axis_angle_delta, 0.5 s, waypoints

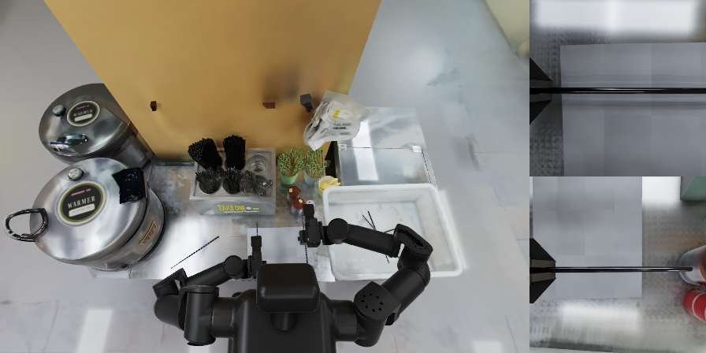R 301 -120 139, 4 4 -100, 7 -100 -4, 5. L 183 90 43, 0 0 -100, 7 -100 0, 6. Camera 13 38 1380, 44 2 -90, 2 -100 -2

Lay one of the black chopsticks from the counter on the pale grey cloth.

right position: -0.4 1.0 -10.2; rotation: -0.70 0.72 -0.05 3.2; gripper: 0.0
left position: -0.1 -1.9 -2.1; rotation: 0.97 0.24 -0.07 0.1; gripper: 1.9
